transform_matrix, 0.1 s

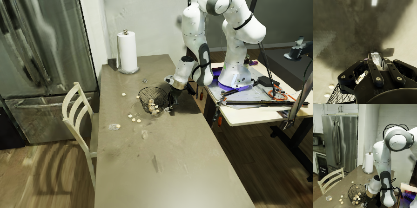R 411 73 18, 26 2 -97, -7 100 1, 23. Camera 658 1011 823, -13 -77 -62, -99 17 0
matrix: -0.964 -0.068 0.257 0.411 -0.064 0.998 0.023 0.073 -0.258 0.006 -0.966 0.018; gripper: 0.023

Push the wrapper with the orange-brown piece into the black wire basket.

matrix: -0.966 -0.071 0.248 0.389 -0.068 0.997 0.021 0.076 -0.249 0.003 -0.969 0.060; gripper: 0.000
